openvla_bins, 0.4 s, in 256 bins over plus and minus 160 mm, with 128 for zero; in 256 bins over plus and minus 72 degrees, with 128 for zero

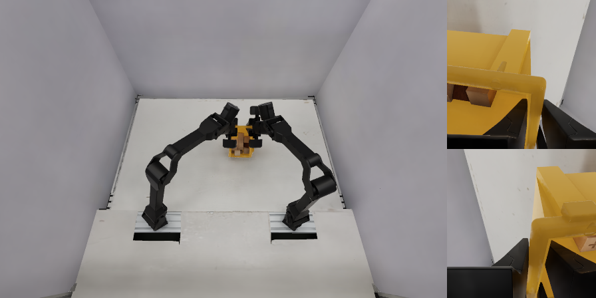R 118 -108 984, -42 -14 90, -1 99 14, 9. L 60 -106 975, 40 -12 91, 3 -99 -14, 9. Camera 987, 1 -48 -87

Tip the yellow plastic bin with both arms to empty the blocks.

105 71 148 163 128 128 0 106 73 150 163 129 128 0
